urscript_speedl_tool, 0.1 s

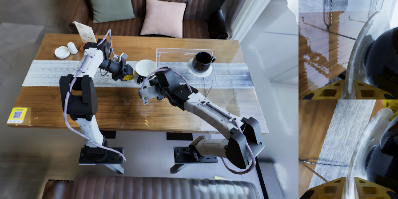R 33 687 448, -40 66 64, -34 -75 57, 7. L -66 689 496, 79 61 -1, 61 -79 9, 6. Camera 873, 2 88 47, 100 -2 0

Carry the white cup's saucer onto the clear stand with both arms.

speedl(in_tool([-0.146, 0.013, -0.017, 0.01, 0.03, 0.01]), a=5) # right
rq_move(255) # right
speedl(in_tool([0.067, 0.092, 0.086, 0.00, 0.00, 0.00]), a=5) # left
rq_move(255) # left
